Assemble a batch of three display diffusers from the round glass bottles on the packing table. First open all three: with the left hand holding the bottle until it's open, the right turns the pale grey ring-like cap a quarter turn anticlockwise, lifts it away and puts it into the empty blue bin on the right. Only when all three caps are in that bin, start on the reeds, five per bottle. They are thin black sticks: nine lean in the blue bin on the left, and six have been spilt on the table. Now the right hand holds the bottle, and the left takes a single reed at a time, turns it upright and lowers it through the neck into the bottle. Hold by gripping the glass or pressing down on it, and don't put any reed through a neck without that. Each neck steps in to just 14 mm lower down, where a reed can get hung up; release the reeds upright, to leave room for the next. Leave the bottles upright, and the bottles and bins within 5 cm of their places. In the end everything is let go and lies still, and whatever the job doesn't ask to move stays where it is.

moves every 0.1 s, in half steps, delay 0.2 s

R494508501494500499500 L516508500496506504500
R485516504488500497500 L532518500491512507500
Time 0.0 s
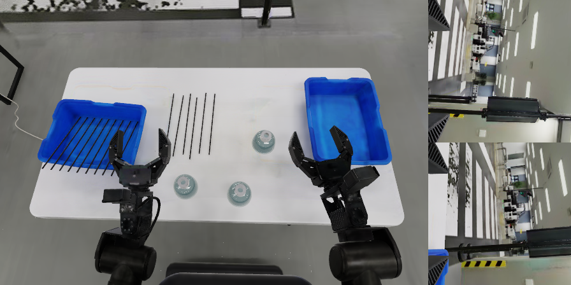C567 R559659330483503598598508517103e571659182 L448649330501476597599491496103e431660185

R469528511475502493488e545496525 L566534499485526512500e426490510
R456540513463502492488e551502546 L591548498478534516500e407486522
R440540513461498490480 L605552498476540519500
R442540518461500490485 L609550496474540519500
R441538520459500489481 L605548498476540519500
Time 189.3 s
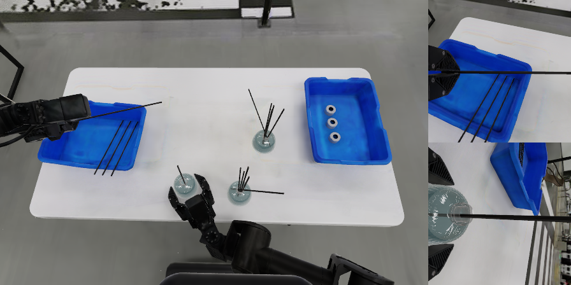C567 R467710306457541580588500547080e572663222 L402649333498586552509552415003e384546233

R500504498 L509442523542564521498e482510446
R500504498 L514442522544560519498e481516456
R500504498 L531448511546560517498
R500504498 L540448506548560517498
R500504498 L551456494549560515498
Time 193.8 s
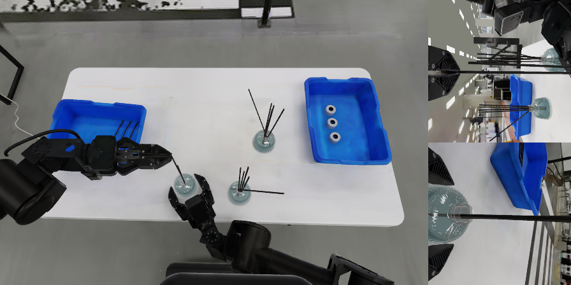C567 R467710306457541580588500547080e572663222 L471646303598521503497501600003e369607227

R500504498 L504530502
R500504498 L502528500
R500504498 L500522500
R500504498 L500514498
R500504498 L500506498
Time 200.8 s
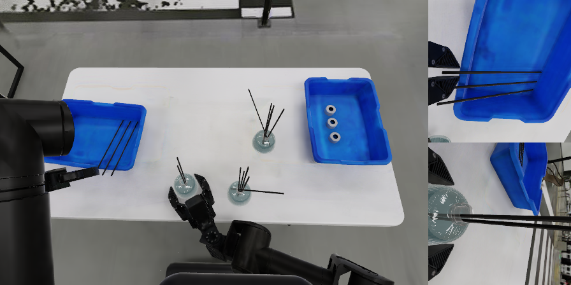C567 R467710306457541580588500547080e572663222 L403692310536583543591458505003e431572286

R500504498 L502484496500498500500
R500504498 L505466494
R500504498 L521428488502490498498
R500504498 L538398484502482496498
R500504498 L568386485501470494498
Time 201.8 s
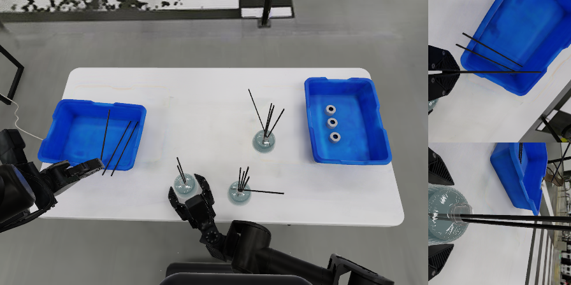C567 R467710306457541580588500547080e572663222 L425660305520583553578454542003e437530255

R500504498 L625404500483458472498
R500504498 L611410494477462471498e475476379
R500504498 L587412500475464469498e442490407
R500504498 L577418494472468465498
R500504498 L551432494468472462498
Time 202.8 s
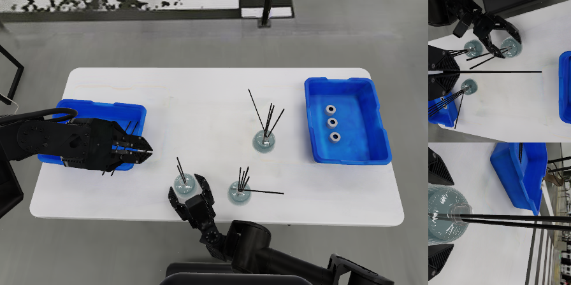C567 R467710306457541580588500547080e572663222 L461627298545587520506475597003e416521220

R500504498 L520534500468490464498
R500504498 L537542512475494471498
R500504498 L537530512486498484498e475532560
R500504498 L525518509495500493498
R500504498 L515504506
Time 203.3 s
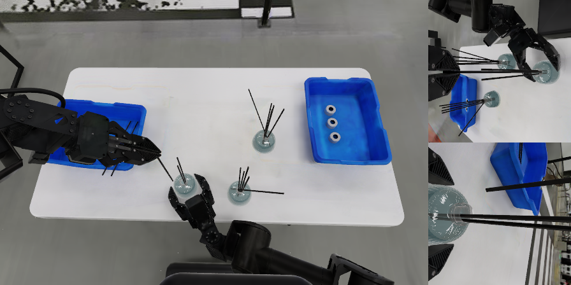C567 R467710306457541580588500547080e572663222 L466634299567574504494500600003e402530233

R500504498 L506500501
R500504498
R500504498
R500504498
R500504498
R500504498
R500504498
R500504498
R500504498
R500504498
R500504498
R500504498
R500504498 L502504502
R500504498 L504508504
R500504498 L508520505
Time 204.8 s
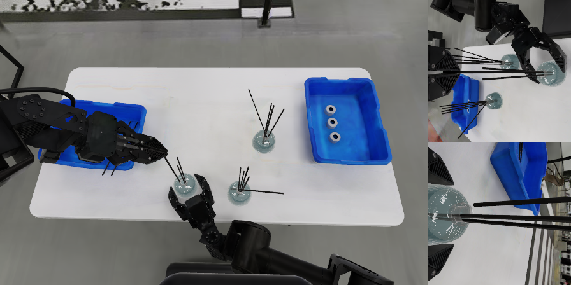C567 R467710306457541580588500547080e572663222 L468634300568573504495500600003e401532237

R500504498 L509528505
R500504498 L508532503
R500504498 L504532502
R500504498 L500530502
R500504498 L498528502
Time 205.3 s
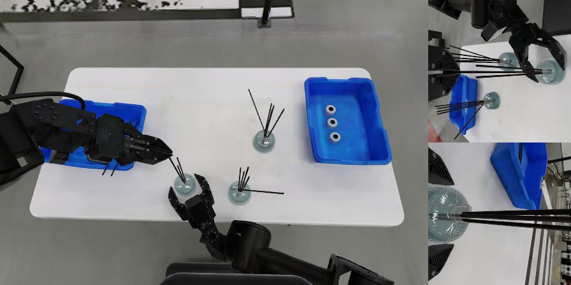C567 R467710306457541580588500547080e572663222 L470640301568573504495500600003e401534242

R500504498 L491526509498500500498
R500504498 L486528515496500498498
R500504498 L489530513
R500504498 L491532507
R500504498 L496534504
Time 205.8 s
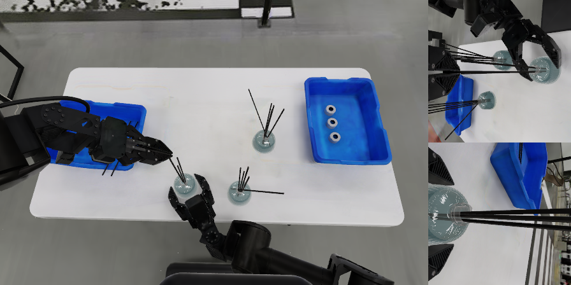C567 R467710306457541580588500547080e572663222 L468647303569572502495501600003e399538247

R500504498 L498534504
R500504498 L498526502
R500504498 L498518502e489516509
R500504498 L500508504e490512503
R500504498 L500504504
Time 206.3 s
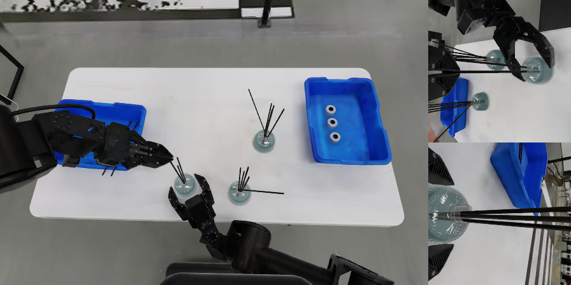C567 R467710306457541580588500547080e572663222 L468653303569572502495502600003e398542251

R500504498
R500504498
R500504498
R500504498
R500504498
R500504498
R500504498
R500504498
R500504498
R500504498
R500504498
R500504498 L498500500498500500514
R500504498 L500498500498500500509
R500504498 L492484497500500502507
R500504498 L483470494
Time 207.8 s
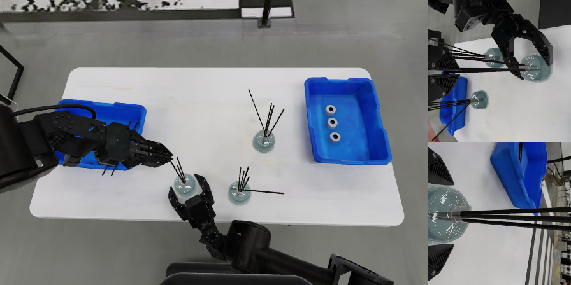C567 R467710306457541580588500547080e572663222 L467654305569572503494501600010e398542250

R500504498 L462472498512504519500
R500504498 L447482502522506537500
R500504498 L451500505529510546500
R500504498 L453524503533514548500
R500504498 L456540497533520546500
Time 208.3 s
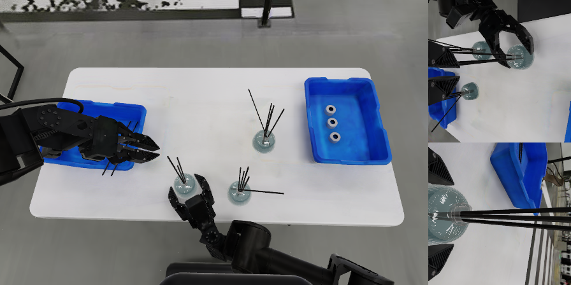C567 R467710306457541580588500547080e572663222 L457649308551585514498484599011e404534244

R500504498 L456546493531522546500
R500504498 L453552489532526542505
R500504498 L449556484530532540505e522502523
R500504498 L438558477526536537505e503514528
R500504498 L440554475526540535500
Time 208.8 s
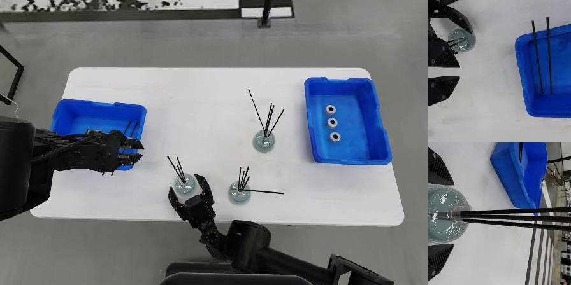C567 R467710306457541580588500547080e572663222 L443659311520590538531457585015e416528246

R500504498 L429554472523542531500
R500504498 L423554467519546528500e491532545
R500504498 L409550466515546526500e489538549
R500504498 L409548464514548522500
R500504498 L403546469510552521500
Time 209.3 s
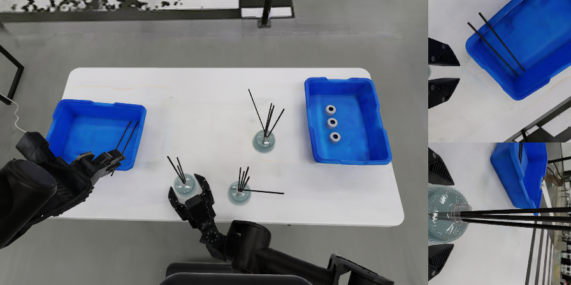C567 R467710306457541580588500547080e572663222 L427670309518582554573452549017e419535258

R500504498 L399546471506554521500e568588610
R500504498 L413554486502546516500e578612617
R500504498 L435570491496542516500
R500504498 L464556498495524509500
R500504498 L484536502495508506500e527556531
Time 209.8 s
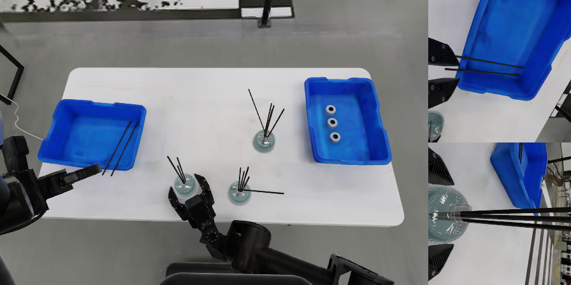C567 R467710306457541580588500547080e572663222 L408681307532581550591460505017e427552276

R500504498 L496516502e528532519
R500504498 L499512492
R500504498 L497504494
R500504498 L496502496
R500504498 L496502496
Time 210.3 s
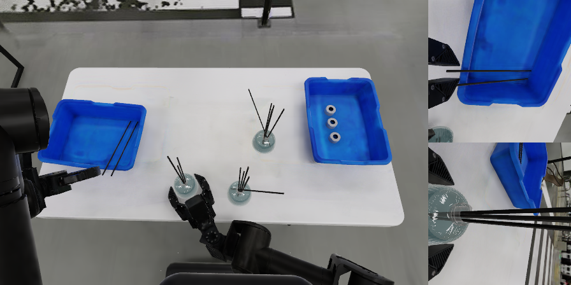C567 R467710306457541580588500547080e572663222 L407685307533582547592462502017e430562282

R500504498 L496502496
R500504498 L496502496
R500504498 L496502496
R500504498 L496502496
R500504498 L498500496
R500504498
R500504498
R500504498
R500504498
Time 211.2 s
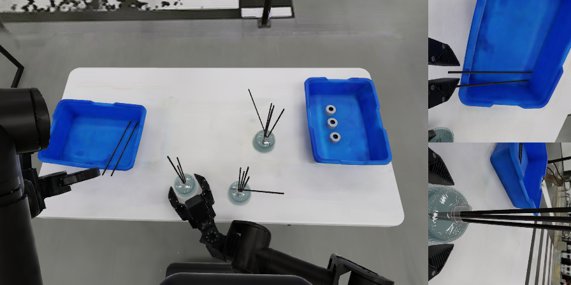C567 R467710306457541580588500547080e572663222 L406685307532582547593462503017e430563283

R500504498 L502508502
R500504498 L506514505
R500504498 L513526509
R500504498 L517534512e512538515
R500504498 L517532510e514538516
R500504498 L517526506
R500504498 L508512505502502500483
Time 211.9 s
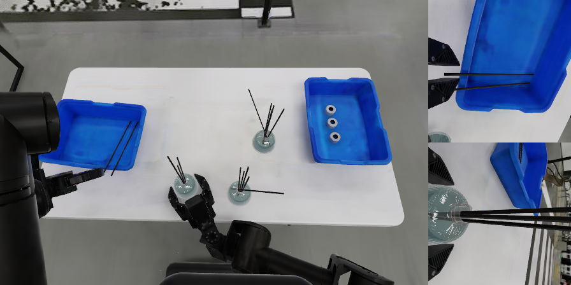C567 R467710306457541580588500547080e572663222 L408691308532583547593463504017e431567284

R500504498 L504504504502502500483
R500504498 L502502502500500498490
R500504498
R500504498 L504484498
R500504498 L506466497500498500500
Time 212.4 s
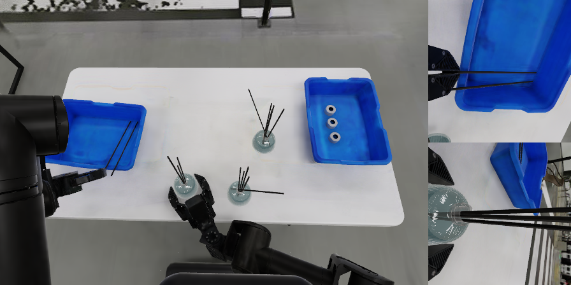C567 R467710306457541580588500547080e572663222 L409693309532582547593462503003e433567284

R500504498 L521426494502490498498
R500504498 L533398490502484496498
R500504498 L563384493501470492498
R500504498 L585382495499458490498
R500504498 L616382503498454484498e493338328
